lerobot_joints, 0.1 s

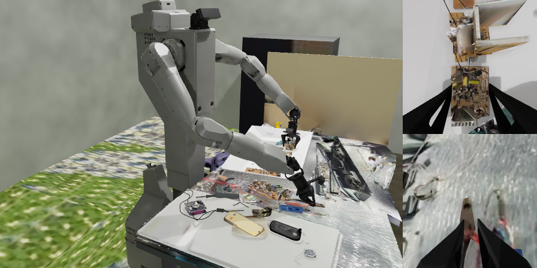R joints -45 -12 71 48 -71 -28 -23, 739 0 15, 56 14 -82, 25 -97 1, 25. L joints 24 74 -66 -68 20 -18 50, 403 572 34, 7 -44 -89, -99 -16 0, 69. Torso joints -229. Base. Head 0 68. Camera 1113 -1492 888, -52 78 -34, 83 56 0
{"right_j1.pos": -44.6, "right_j2.pos": -12.2, "right_j3.pos": 70.8, "right_j4.pos": 48.1, "right_j5.pos": -71.0, "right_j6.pos": -27.9, "right_j7.pos": -23.2, "right_grip.pos": 28, "left_j1.pos": 23.7, "left_j2.pos": 74.1, "left_j3.pos": -65.6, "left_j4.pos": -68.3, "left_j5.pos": 19.9, "left_j6.pos": -18.0, "left_j7.pos": 50.1, "left_grip.pos": 77, "t1.pos": -228.9, "forward.pos": 0.0, "left.pos": 0.0, "turn_left.pos": 0.0, "pan.pos": 0.0, "tilt.pos": 67.7}

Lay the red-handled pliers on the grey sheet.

{"right_j1.pos": -44.4, "right_j2.pos": -13.2, "right_j3.pos": 70.3, "right_j4.pos": 50.9, "right_j5.pos": -71.8, "right_j6.pos": -29.3, "right_j7.pos": -24.5, "right_grip.pos": 20, "left_j1.pos": 23.7, "left_j2.pos": 74.1, "left_j3.pos": -65.6, "left_j4.pos": -68.3, "left_j5.pos": 19.9, "left_j6.pos": -18.0, "left_j7.pos": 50.1, "left_grip.pos": 32, "t1.pos": -228.9, "forward.pos": 0.1, "left.pos": -0.3, "turn_left.pos": 0.0, "pan.pos": 0.0, "tilt.pos": 67.6}
